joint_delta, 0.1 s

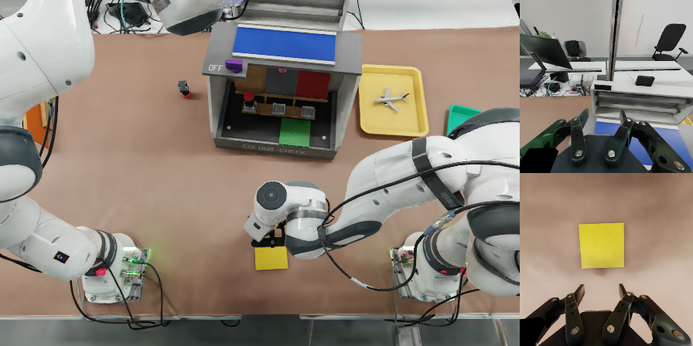R joints 67 19 12 -131 -9 150 -97, 90 -6 54, 0 -1 -100, -5 100 -1, 70. L joints -28 10 -19 -91 48 135 -67, 612 60 514, 77 -7 -64, -6 -100 4, 65. Camera -88 16 1042, 35 1 -94, 0 -100 -1

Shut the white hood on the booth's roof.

R499496500495500501499500 L455589500624560460485501
